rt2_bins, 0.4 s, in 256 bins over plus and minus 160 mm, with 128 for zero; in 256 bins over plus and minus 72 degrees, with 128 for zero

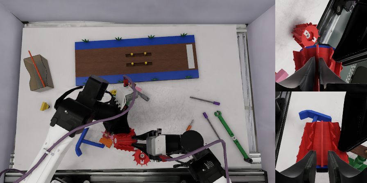R 220 -2 243, 0 99 -17, 100 0 1, 17. L 262 23 228, -22 -76 -61, -52 -44 74, 3. Camera 310 -6 841, 13 -1 -99, 0 -100 1

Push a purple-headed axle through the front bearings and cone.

0 137 89 120 120 136 121 201 128 128 128 128 128 128 255
